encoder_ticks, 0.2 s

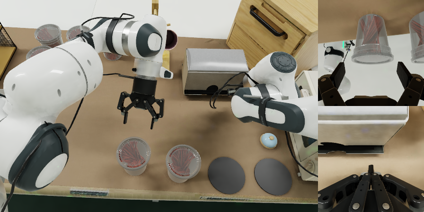R joints 24 -1 -18 -141 -4 156 8, 547 -320 70, 30 1 -95, 4 -100 0, 0. L joints -44 26 11 -86 -21 66 -19, 357 62 152, -73 12 -67, -18 -98 2, 88. Camera 2 6 857, 53 -1 -85, 3 -100 4
2321,2031,1839,448,2008,3821,2137,0,1547,2344,2168,1067,1806,2801,1835,88

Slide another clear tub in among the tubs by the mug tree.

2321,2031,1839,448,2008,3821,2137,0,1536,2302,2177,1012,1803,2845,1798,88
